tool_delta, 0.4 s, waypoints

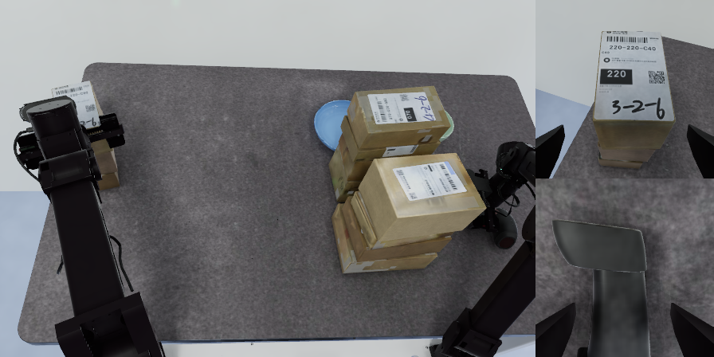R 623 887 501, 0 100 0, 20 0 98, 72. L -291 651 497, -29 57 77, 92 -5 39, 90. Camera 911, 9 84 54, 99 -11 0

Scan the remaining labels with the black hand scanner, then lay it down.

R500499500500500500460 L500500500500500500501
